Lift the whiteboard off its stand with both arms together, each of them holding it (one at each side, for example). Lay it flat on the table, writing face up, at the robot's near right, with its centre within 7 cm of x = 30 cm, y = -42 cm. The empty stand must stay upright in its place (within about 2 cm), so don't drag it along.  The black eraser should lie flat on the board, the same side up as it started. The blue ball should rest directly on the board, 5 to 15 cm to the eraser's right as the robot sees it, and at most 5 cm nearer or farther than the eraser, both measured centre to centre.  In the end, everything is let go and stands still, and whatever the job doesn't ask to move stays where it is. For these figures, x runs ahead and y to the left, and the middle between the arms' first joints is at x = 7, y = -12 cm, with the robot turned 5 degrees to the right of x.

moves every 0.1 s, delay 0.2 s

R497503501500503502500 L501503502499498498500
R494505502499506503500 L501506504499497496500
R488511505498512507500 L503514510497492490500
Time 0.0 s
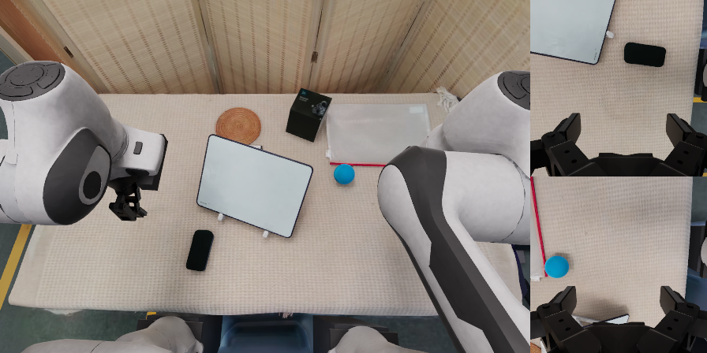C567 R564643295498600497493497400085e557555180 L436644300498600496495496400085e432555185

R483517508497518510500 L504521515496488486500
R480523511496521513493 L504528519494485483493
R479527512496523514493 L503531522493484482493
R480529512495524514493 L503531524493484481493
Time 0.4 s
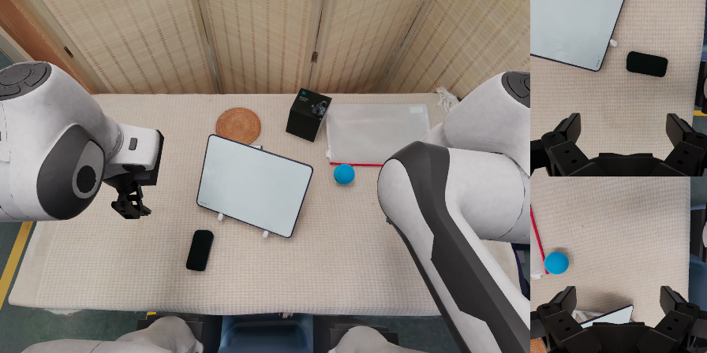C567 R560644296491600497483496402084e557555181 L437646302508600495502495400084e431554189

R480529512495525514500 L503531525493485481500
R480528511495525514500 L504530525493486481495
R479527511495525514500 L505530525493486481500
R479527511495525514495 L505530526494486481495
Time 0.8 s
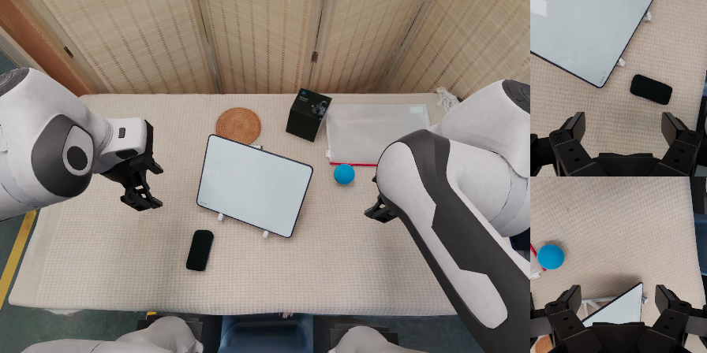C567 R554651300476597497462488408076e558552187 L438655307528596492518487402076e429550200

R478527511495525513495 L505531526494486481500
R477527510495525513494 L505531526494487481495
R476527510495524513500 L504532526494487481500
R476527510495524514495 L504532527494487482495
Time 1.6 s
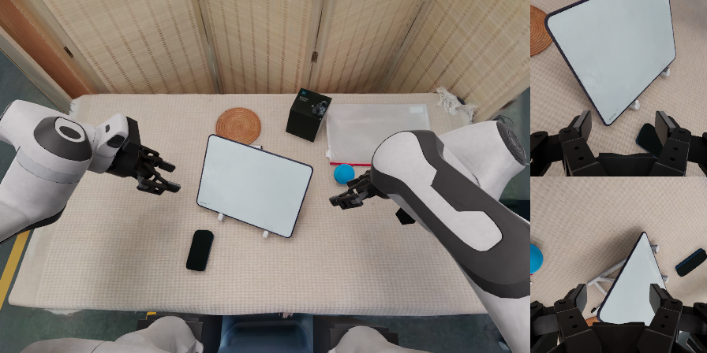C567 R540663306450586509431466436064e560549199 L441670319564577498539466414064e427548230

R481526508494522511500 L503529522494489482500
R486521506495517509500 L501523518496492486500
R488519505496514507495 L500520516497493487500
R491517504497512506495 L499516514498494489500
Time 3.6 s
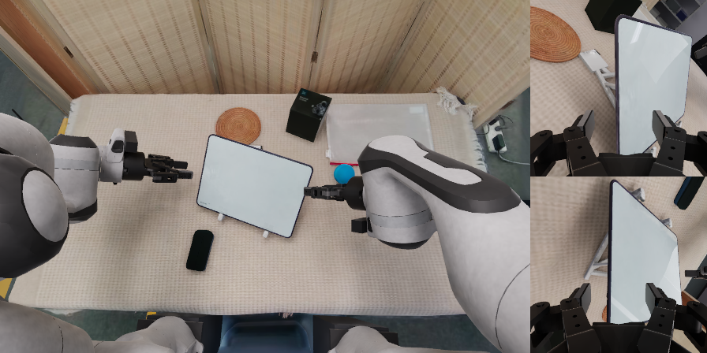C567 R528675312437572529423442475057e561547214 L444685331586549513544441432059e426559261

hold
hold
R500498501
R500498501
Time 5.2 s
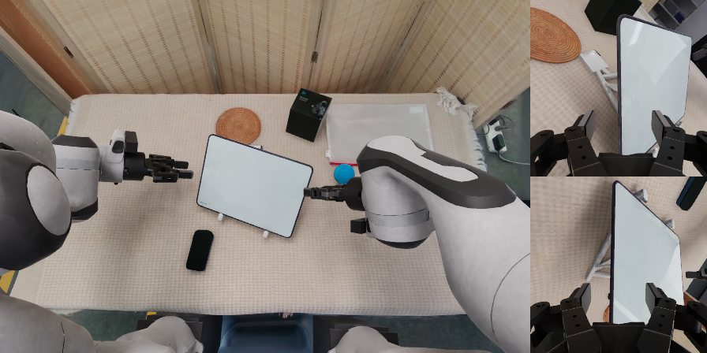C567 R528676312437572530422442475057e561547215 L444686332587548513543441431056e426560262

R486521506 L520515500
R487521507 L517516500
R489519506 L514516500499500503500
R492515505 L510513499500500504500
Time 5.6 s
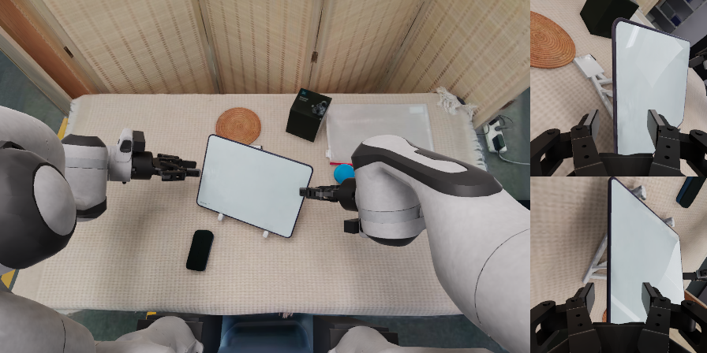C567 R525679313437571530423441476050e560548219 L449687333588546513541440432049e427560264

R493513505 L508512499500500504500
R493512505 L508512499500500504500
R492512504 L509512499500500504500
R491513504 L510513499499500504500
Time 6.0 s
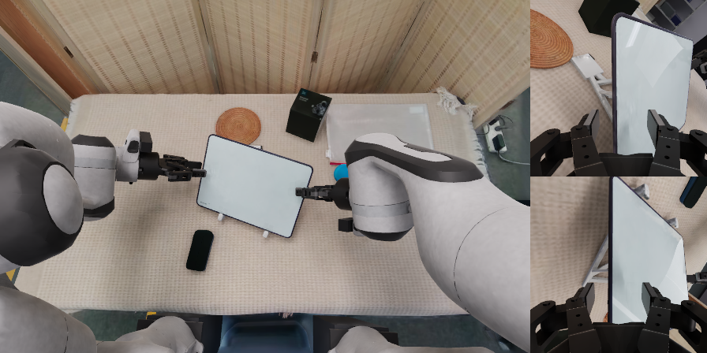C567 R523682314437572530423441477050e558548224 L452689333588546512541440432049e428561265

R492511503 L508512499499500503500
R494509502499499499483 L506511498499500503483
R496507502499499499483 L503510498500500503483
R497506502499499499487 L501509498500500503486
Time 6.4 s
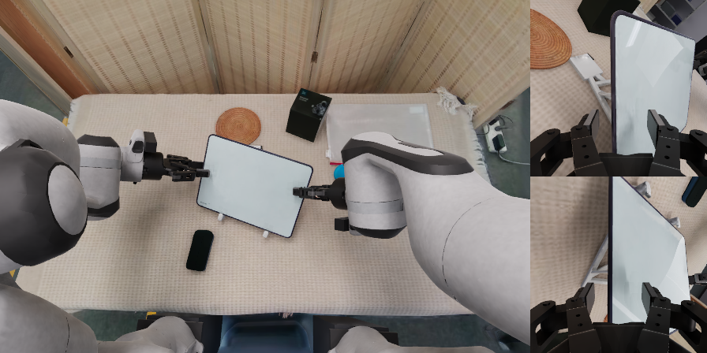C567 R521684315437572530423441477048e557548227 L454690334588546512541440432048e429561265

R497505501 L501508499500500503495
R497505501 L501508499500500503500
R497505500 L502507499500500503500
R499504501 L502505498
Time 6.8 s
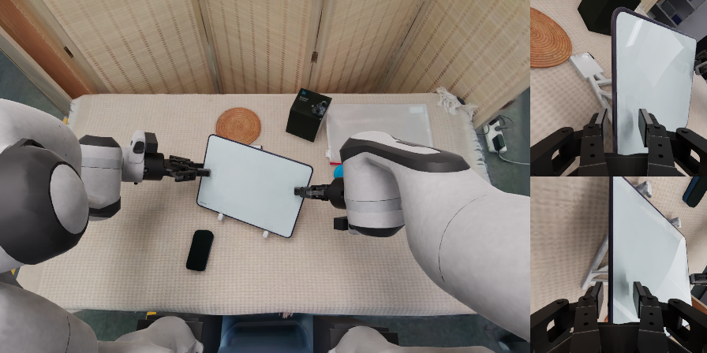C567 R521684315437572529422441477032e557548228 L454691333587547512542440432032e429561266

R500502501 L501503498
hold
hold
L498499500
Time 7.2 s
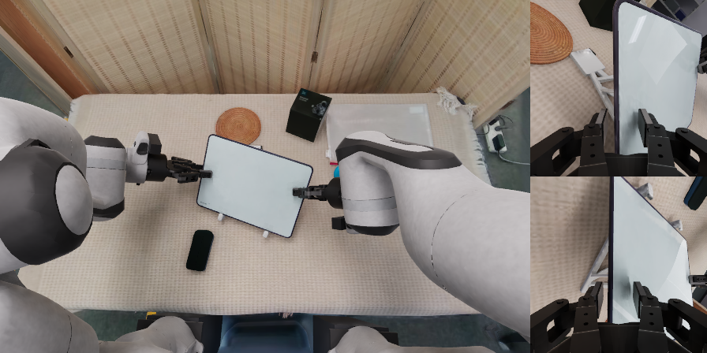C567 R520686316437573528422442476032e556549229 L455692333586549512543441432032e430562266

R501499500501501501468 L498498501500500500468
R501499500501501501468 L499498500500500500468
R501499499500500500472 L499498500500500500471
R503501498499500500477 L500498500500500500479
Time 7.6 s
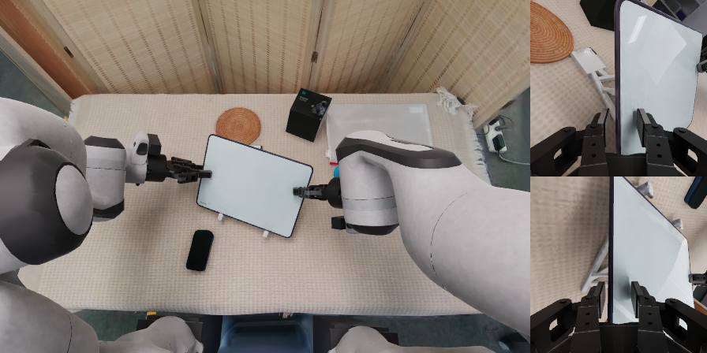C567 R520685316437572529422442476026e556549230 L455692333586549512543441432025e430562266

R503501498499500500477 L500498500500500500479
R503501498499500500477 L500498500500500500479
R503501498
R502501498
R502501498
R502501498
R501501498
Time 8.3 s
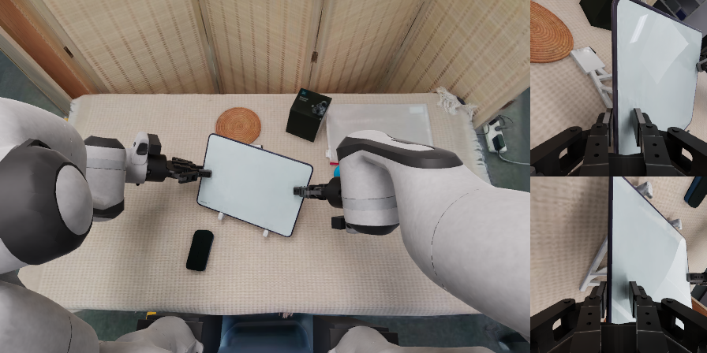C567 R520685316437572529422442476023e556549229 L455692333586549512543441432021e430562266

R501501498 L499499501
R501501498 L498499501
R500501498 L498499501
L498499501
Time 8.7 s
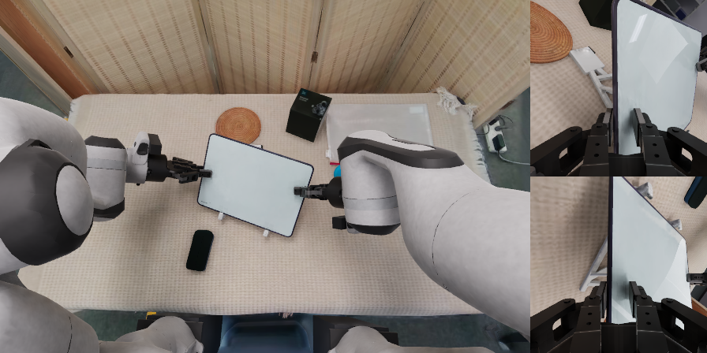C567 R520685316437572529422442476023e556549229 L455692333586549512543441432021e430562266

L498499501
L498499501
L498499501
L498499501
L498499501
R501498500 L499496502
R501495501 L499493504
R503484503 L500482503499499500490
R505474506499499500490 L502473503498498500490
R508456506497497501490 L504457497495496501490
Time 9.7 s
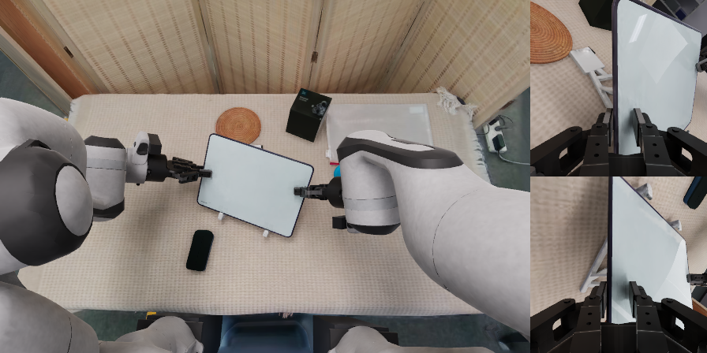C567 R520685316437573528422441477023e557549229 L455692333586549512543441432021e430561265

R510442505495495502490 L505445490492494501490
R515436500493494503490 L510440478489492502490
R520435496491493503490 L515439468487490503490
R528449492492493503490 L523453463487489504490
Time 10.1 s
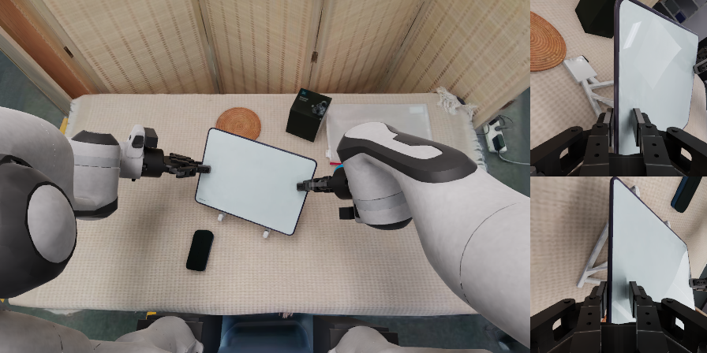C567 R522676316436574519423440478023e559548222 L456682332586549511544437436020e430556256

R534463490492493503490 L530467462488489504490
R533477492494494503490 L530481466490491504490
R536488494494495502490 L533493469490492504490
R538494497495495502490 L536500473491492503490
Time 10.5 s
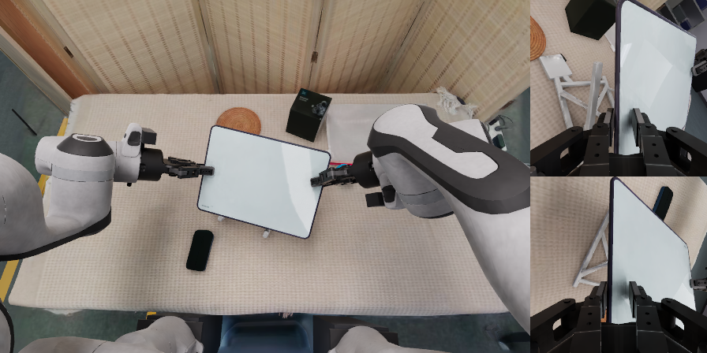C567 R530663313433574506427435479023e562547213 L463668323585552513550431447020e429549236

R541497499495495502490 L540504475491492503490
R533498503497496501490 L532505482493493503490
R533499505497495502490 L532505482493494503490
R534499505497494502490 L534505480493493503490
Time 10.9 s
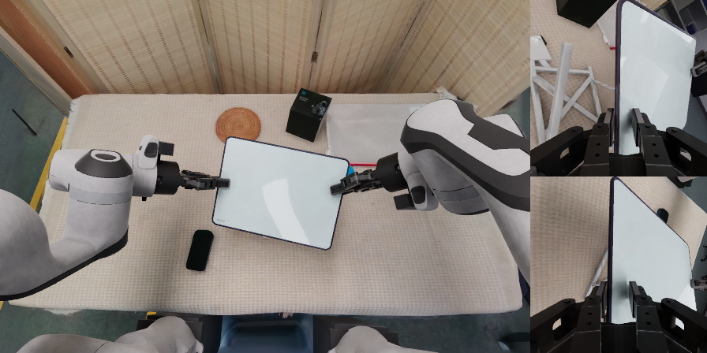C567 R541663307432573497428433482023e563548213 L473667315583554513554428455019e429548224

R539500504497493503490 L539506477492493503490
R533499505498494503490 L532505481493494503490
R533499505498494503490 L533504480493494503490
R535499505498493503490 L535504479493494503490
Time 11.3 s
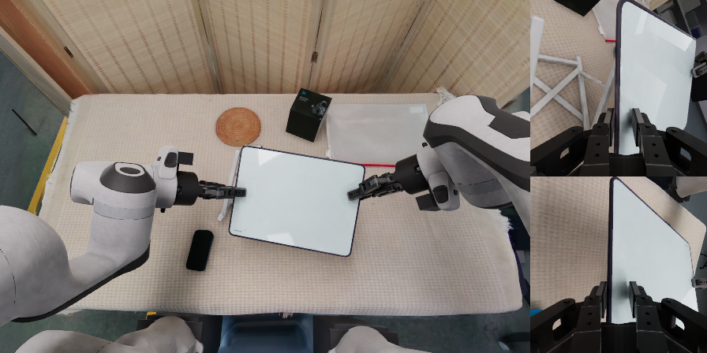C567 R551665305432572490429431484024e565548219 L483669309582556513556426462019e430547220

R539500504497493503490 L540505476492494503490
R532499506499493503490 L533504480494495503490
R533500505498493503490 L534505480493495503490
R534500505498493503490 L536505478493494503490
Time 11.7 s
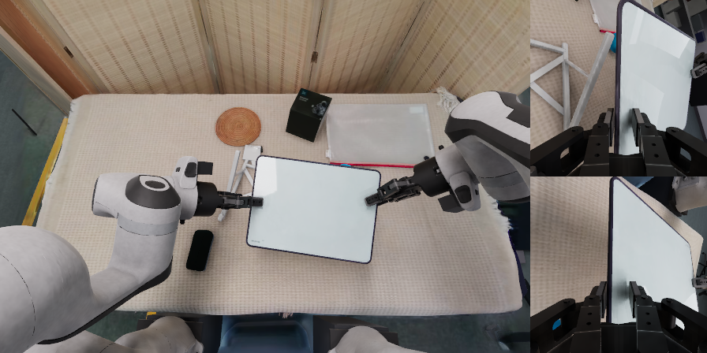C567 R561667302431571483431429486024e566549226 L493670303581557513558425470019e431548216

R539501504497493503490 L541506476492494503490
R532500505499494503490 L534505479494495503490
R533502505498494503490 L535506479493495503490
R534503505498493503490 L537507479493495503490
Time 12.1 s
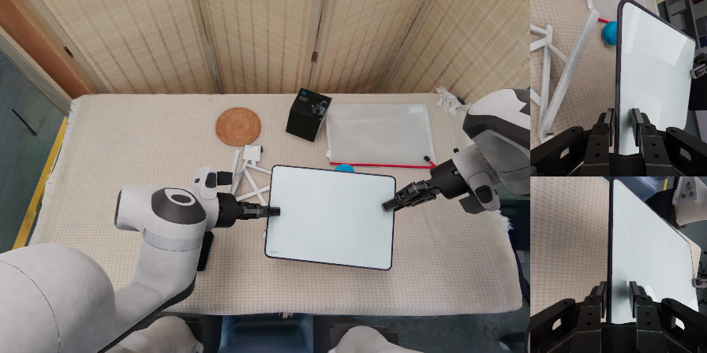C567 R572669299431569476432428487024e569550233 L503671297580559514560424477019e432548214

R539505504498493503490 L542509476492495503490
R531503507499494502490 L534509482494496503490
R531509507500495502490 L534516484495497503490
R532515507501495502490 L536523485495498503490
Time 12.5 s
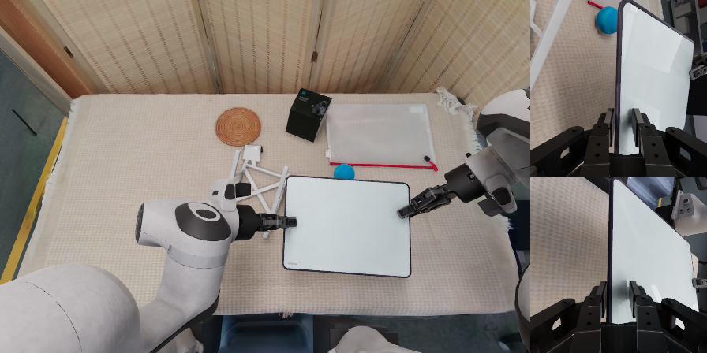C567 R581672295431566469434426488024e571553240 L513672291579560514562423484019e434548214

R535519506501495501490 L538529484495498504490
R535526504502496502490 L538538484497500504490
R533531504502496502490 L537544486498500504490
R532535504503497501490 L535549487498501503490
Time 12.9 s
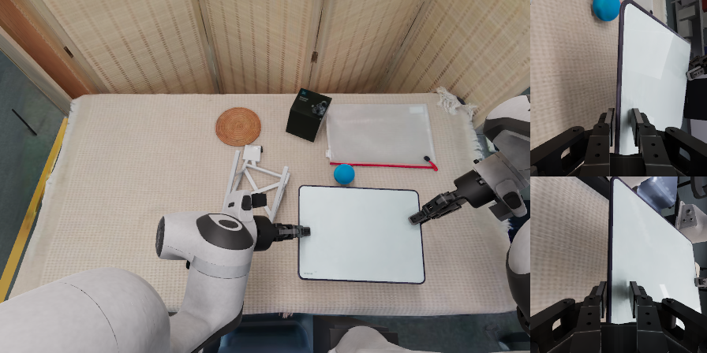C567 R589677292432564465435425490024e575556248 L521675286578561514562422490018e438548218

R523526508504497501490 L527541491498501504490
R523527509505497500490 L526543492499502504490
R523529509506497500490 L527545492499502503490
R525532508507497501490 L528548491500501503490
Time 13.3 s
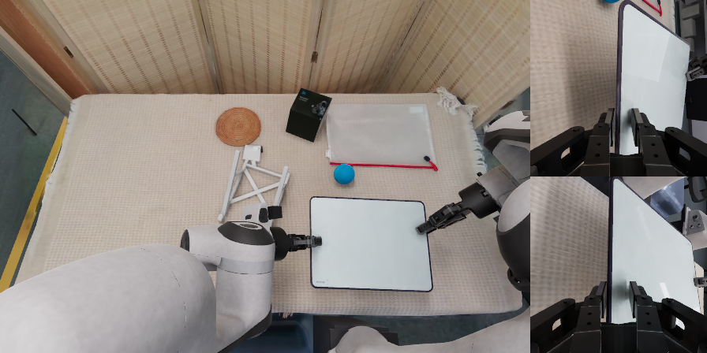C567 R596687289431562463436424492024e579562256 L528685282578562514563423491018e447549229

R525538507507497501490 L529554490
R524541507507497501490 L528557490
R518531510506497501490 L522547493
R512525514506497501490 L516541496
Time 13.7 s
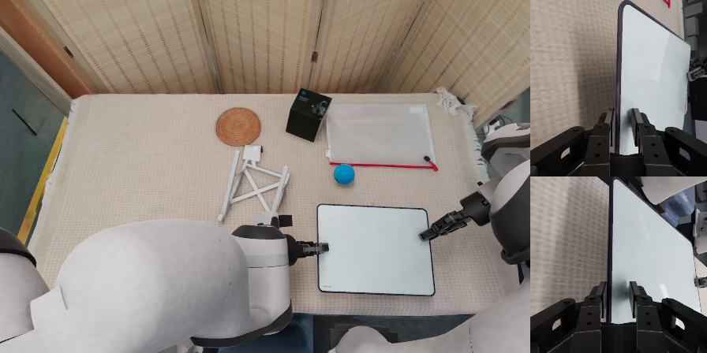C567 R602697286431563463435424492024e582567262 L534695279577562515564423491018e454553239

R508521517507496501490 L512536498
R505515520507496501490 L509529500
R503511520507497501490 L508524499
R503506519508497501490 L508519499
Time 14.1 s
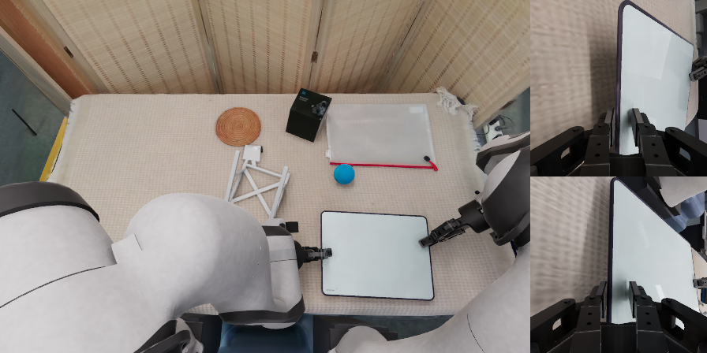C567 R605706284431562462435424492023e586573267 L537704278576563514564424491018e461557248

R503503519508498501490 L508515498
R505499518508498501514 L506512498500501500514
R506498518508498501500 L503510498
R509498519508498501508 L499508497500501500511
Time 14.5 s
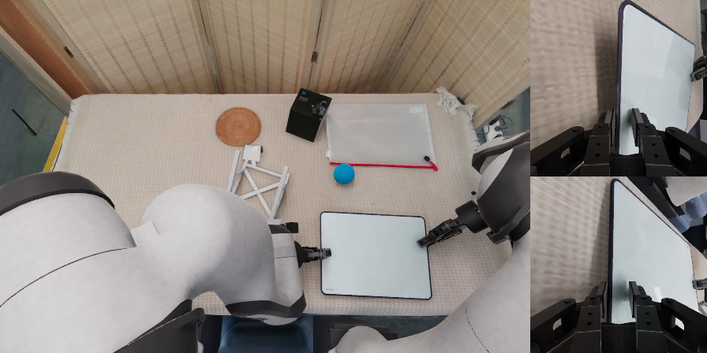C567 R606708284431562462435424492023e586575269 L537707278576563514565424491018e463559251

R512498519507497501500 L497506496
R515497519507497501504 L495503492500502500504
R515496518507497502506 L494502490500503500506
R513495517507497502500 L495500490500503499500
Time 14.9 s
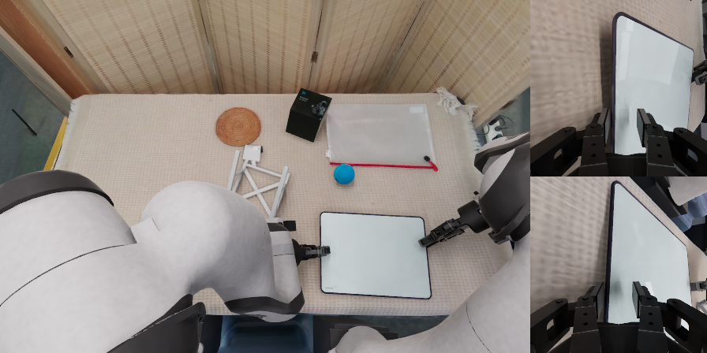C567 R608708285432563463435425492032e587575269 L535708280576564515565425492030e463559251

R516492516507496502506 L491496490500503499506
R518489515506496503507 L488493491500503499507
R515490515506496503505 L491493491500503499505
R511491515506496503500 L495495490499503498500
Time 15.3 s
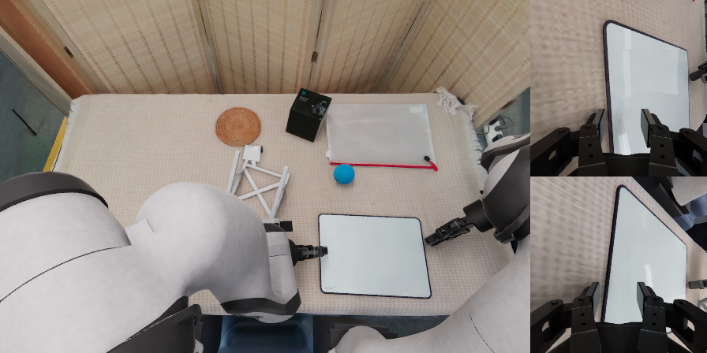C567 R611708285432564464434425492042e588575268 L533708280575565515566425492039e462559251

R505492514505496504500 L499497490499503498500
R502493513505496504500 L502499489498503498500
R501493513505496504500 L503500490498502498500
R501493514505496504500 L504501490498502498500
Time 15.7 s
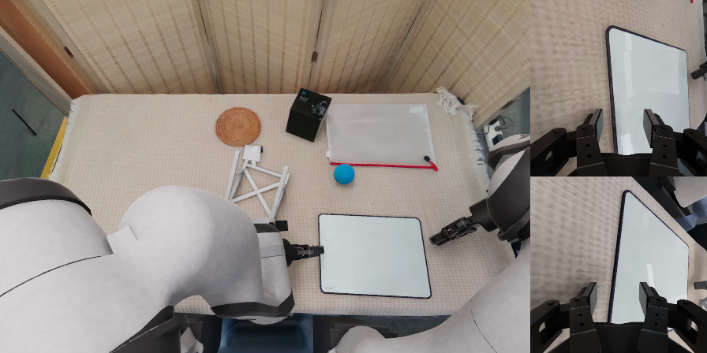C567 R614707286433565464433426491044e589576268 L530706280575565516566426490042e460557249

R501494513505497503500 L504501491498502498500
R500496510503498502500 L503501492
R498499506 L503501495
R497501503 L502501498
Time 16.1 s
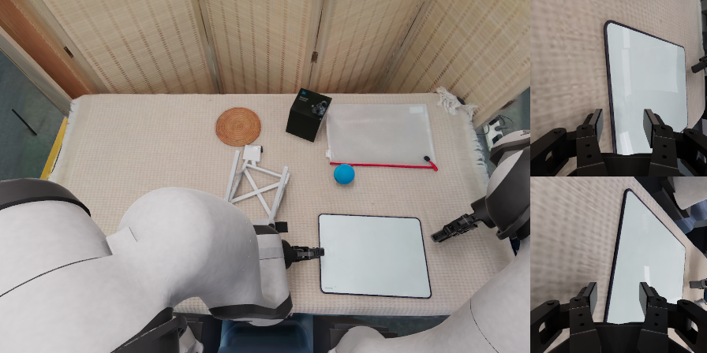C567 R615705288432564464436425487044e589576269 L531706278576564514565425490042e460557249

R497502501
hold
L500502501
hold
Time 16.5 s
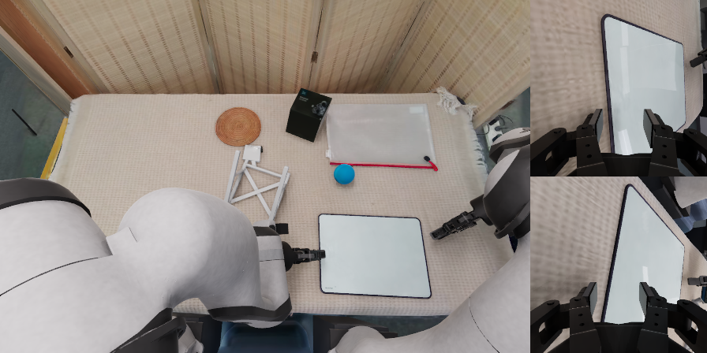C567 R614706289432564464437424486044e589577269 L531706277576563513565424490042e460557249

hold
hold
hold
hold
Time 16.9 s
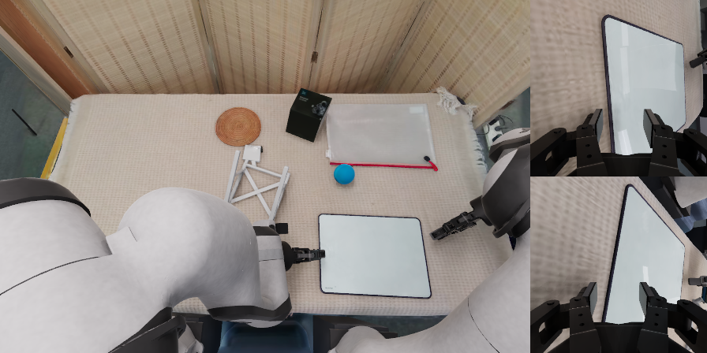C567 R614706289432564464436424486044e589577269 L531706277576563513565424491042e460557249

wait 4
R499496501502500500500 L499495504500500501500
R499493501503499499500 L498490506499501502500
R497485502506497499500 L493477512497501506500
R496478503509495498500 L488465518496502509500
R491469505513492497507 L479451527495502513507
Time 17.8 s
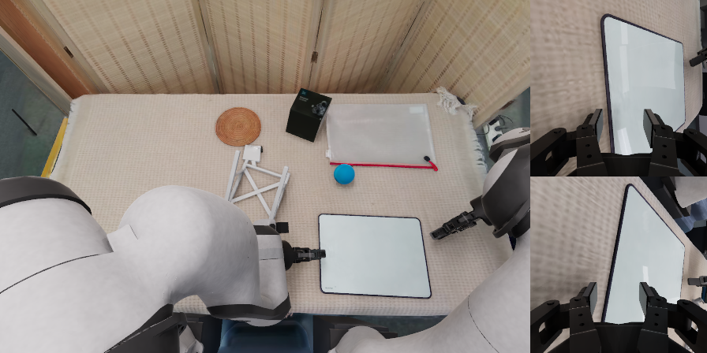C567 R614705289432564465437424485044e589576269 L531706278576564511565424491042e459557248

R488464505516490496507 L472441532495503515507
R485468506517490495508 L466445533496502515510
R483473506517490494500 L463453530496501514505
R483479505515490494500 L460463525496500513500
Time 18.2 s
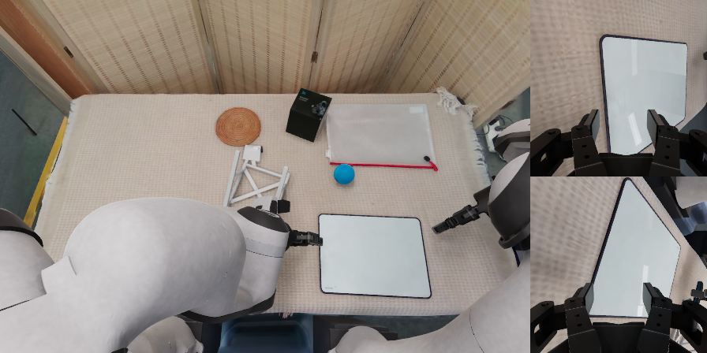C567 R612698293434568468438426472052e585570264 L527695286569573501572432491049e453553241

R481486506514490495500 L456471521495500513505
R479491509514491495500 L456475519494501513505
R477494512514491495500 L457476519494501512500
R482497508511493495500 L470481511496500508500
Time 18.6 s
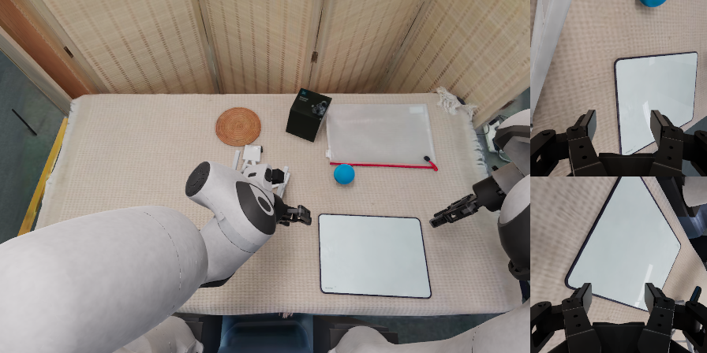C567 R607691297438574473439433457055e580562256 L516685296557582495582443491057e446549232

R480497511511494496508 L470483510495501508505
R478497515513493496508 L469484510494502509505
R477496517514493496505 L467484512494502510500
R474495520515493495500 L462485513493502511505
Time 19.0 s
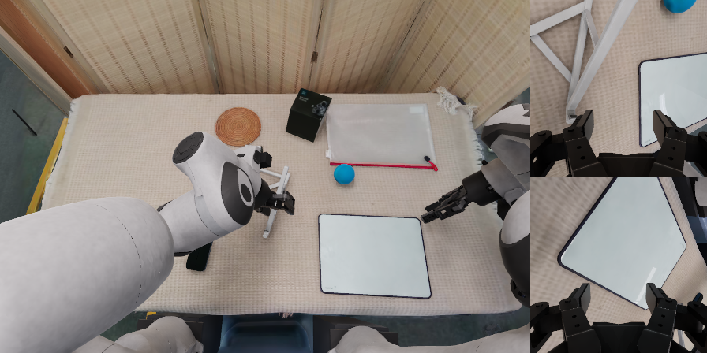C567 R601689301442578476442440445060e576559252 L505682301547588489587452492062e442548229

R472494521516492495500 L459488511492503513505
R473494519515493496500 L462490508493503512500
R473495519515493496508 L462493506493503513506
R473495519516493496508 L461496504492503513506
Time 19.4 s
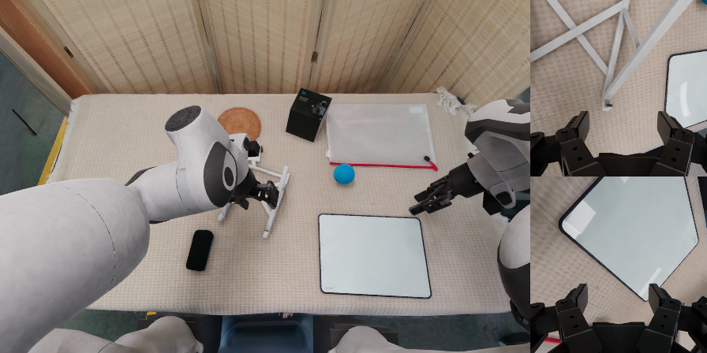C567 R594688307445582482445449434063e573556249 L492680304534592480593464491068e440548229

R475496518515493495505 L464498503492503513500
R473498520516492495500 L463502500493503512500
R470500522517492495500 L463506497493503512500
R473501520515493496500 L469506495494503510500
